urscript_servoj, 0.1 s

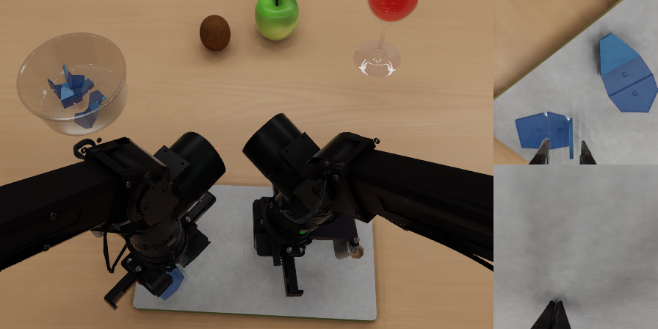R joints 45 110 74 -36 -13 130, 263 17 24, 0 36 -93, -99 -11 -5, 0. L joints -39 96 62 -55 -1 -88, 224 128 35, -2 1 -100, 77 -64 -2, 20. Camera 3 2 722, 48 4 -88, 2 -100 -4
servoj([0.7863, 1.9204, 1.2858, -0.6364, -0.2199, 2.2648]) # right
rq_move(255) # right
servoj([-0.6745, 1.6747, 1.0754, -0.9631, -0.0200, -1.5444]) # left
rq_move(197) # left

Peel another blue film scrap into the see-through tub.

servoj([0.7885, 1.9465, 1.2706, -0.6129, -0.2010, 2.2626]) # right
servoj([-0.6745, 1.6747, 1.0760, -0.9623, -0.0200, -1.5444]) # left
rq_move(209) # left
